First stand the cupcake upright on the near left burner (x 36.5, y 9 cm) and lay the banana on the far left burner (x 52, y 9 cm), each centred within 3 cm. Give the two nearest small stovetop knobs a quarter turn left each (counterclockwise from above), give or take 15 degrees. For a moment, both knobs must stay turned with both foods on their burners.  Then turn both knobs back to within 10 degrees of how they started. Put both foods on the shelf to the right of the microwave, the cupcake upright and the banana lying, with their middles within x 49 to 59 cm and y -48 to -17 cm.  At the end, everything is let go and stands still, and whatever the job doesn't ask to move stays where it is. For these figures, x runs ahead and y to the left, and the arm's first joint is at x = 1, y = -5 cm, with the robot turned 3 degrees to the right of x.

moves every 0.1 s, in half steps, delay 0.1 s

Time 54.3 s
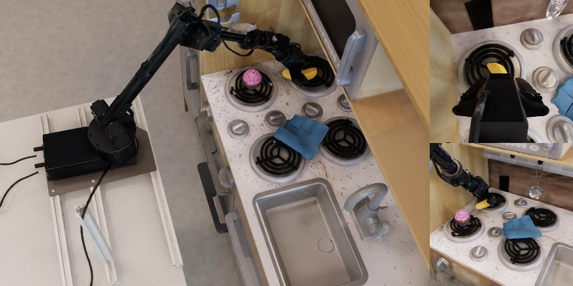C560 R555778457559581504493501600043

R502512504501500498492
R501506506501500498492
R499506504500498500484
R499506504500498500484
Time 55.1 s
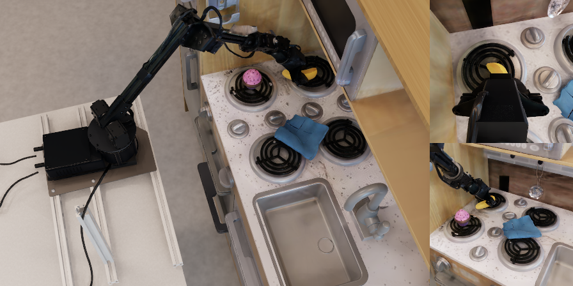C560 R555780457560580504493501600026

R499506504502498501492
R496486502502500501492
R491466498
R490454497
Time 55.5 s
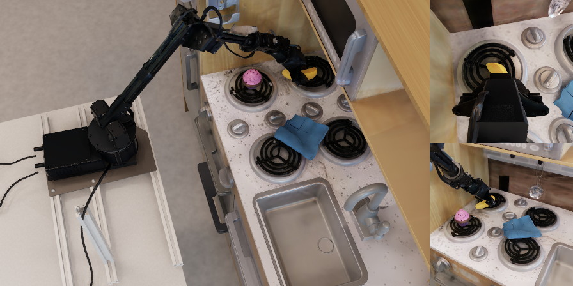C560 R555780457559580504493500600026

R491446498
R496464499
R497484500
hold
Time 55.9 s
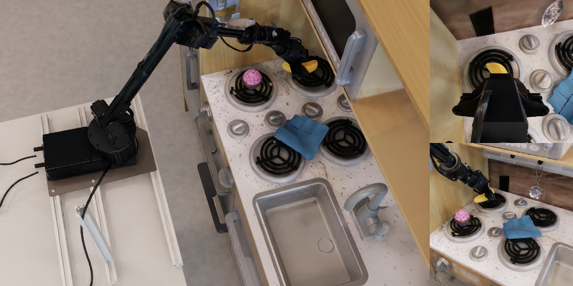C560 R555772457560580505493499600026

hold
hold
hold
hold
hold
